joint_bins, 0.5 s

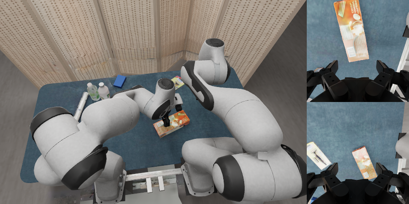R joints -1 -41 -1 -153 1 112 44, 329 -257 300, -1 2 -100, -100 2 1, 85. L joints -20 -17 -34 -152 -14 138 -8, 248 -74 174, 0 0 -100, -98 -19 0, 85. Camera -195 9 1095, 52 -3 -86, -8 -100 -1

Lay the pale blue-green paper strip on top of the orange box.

128 128 128 128 128 128 128 255 127 127 129 128 128 127 128 255
